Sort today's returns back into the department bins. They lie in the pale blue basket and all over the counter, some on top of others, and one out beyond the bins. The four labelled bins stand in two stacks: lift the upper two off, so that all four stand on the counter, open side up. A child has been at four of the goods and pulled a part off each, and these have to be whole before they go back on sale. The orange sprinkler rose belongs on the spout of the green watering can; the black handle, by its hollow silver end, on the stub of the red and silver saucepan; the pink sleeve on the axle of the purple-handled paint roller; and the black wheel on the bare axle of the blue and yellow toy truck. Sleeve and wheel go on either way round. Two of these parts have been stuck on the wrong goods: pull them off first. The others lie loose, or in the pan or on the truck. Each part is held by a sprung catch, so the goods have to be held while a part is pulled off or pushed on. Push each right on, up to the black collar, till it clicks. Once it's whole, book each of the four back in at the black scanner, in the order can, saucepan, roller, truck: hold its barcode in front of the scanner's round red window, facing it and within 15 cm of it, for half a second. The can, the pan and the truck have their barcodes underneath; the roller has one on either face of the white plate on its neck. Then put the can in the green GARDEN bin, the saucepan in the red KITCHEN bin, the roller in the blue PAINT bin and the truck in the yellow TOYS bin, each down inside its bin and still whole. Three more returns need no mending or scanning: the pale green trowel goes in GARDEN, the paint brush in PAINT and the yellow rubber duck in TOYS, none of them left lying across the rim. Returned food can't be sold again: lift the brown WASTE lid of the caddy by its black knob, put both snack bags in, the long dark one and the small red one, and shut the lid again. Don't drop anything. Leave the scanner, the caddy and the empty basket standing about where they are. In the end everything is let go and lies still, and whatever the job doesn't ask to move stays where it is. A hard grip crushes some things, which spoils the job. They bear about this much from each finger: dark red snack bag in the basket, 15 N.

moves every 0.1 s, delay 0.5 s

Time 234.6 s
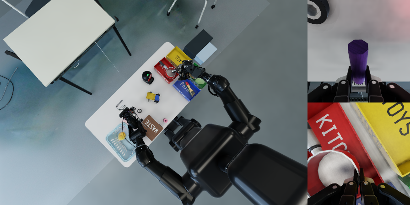C584 R548743347488596525597506524005e601659292 L440744257464587533569500573022e486660184

R502502500500500499516
R502500501500500499513
R502499501
R502499502
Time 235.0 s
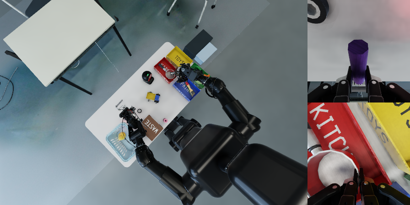C584 R548749344489596525597504524005e597662290 L440744257464587533568500573022e486660184

R502499502
R502499501
hold
hold
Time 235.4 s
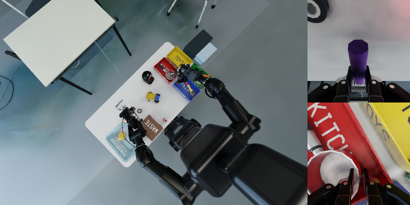C584 R548750344489596525597504524019e597663289 L440744257464587533568500573022e486660184

R501495503
R500490504
R499488504
R498490503
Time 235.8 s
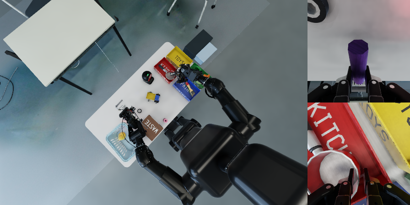C584 R548750344490596525597504525020e597663289 L440744257464587533568500573022e486660184

R499491503
R499491503
R499491502
R499492502
